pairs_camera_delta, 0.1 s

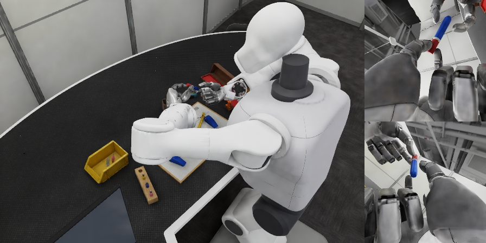R 69 -150 1318, -58 -3 -81, 70 -51 -49, 31, tips -53 -76 196, -49 -115 196, -28 -79 95, -8 -80 88, 11 -87 81. L 30 -158 1273, 62 -49 61, -75 -14 65, 10, tips -44 90 186, -45 110 188, -26 85 90, -5 87 85, 13 92 75. Camera 1111, 0 -69 -73

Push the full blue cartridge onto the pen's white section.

R: position x=-1 y=+0 z=-1 grip=-31 thumb thumb_x=+5 thumb_y=-10 thumb_z=-4 index index_x=+3 index_y=+10 index_z=-4 | L: position x=+0 y=+0 z=+0 grip=-10 thumb thumb_x=+0 thumb_y=+0 thumb_z=+0 index index_x=+0 index_y=+0 index_z=+0
